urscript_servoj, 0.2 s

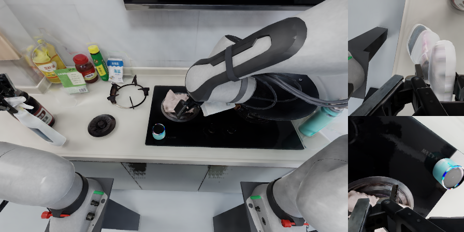R joints 42 -12 2 -156 36 154 -19, 301 -35 145, -2 34 -94, -53 80 30, 87. L joints -11 -65 41 -155 35 95 83, 224 549 279, -1 0 -100, 98 21 -1, 33. Camera -102 -3 687, 59 3 -81, 3 -100 -1
servoj([0.7298, -0.2162, 0.0427, -2.7254, 0.6261, 2.6796, -0.3278]) # right
rq_move(2) # right
servoj([-0.1937, -1.1277, 0.7086, -2.7028, 0.6152, 1.6639, 1.4429]) # left
rq_move(160) # left

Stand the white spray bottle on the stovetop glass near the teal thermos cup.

rq_move(1) # right
servoj([-0.2028, -1.1346, 0.6783, -2.7229, 0.5977, 1.6702, 1.4062]) # left
rq_move(255) # left
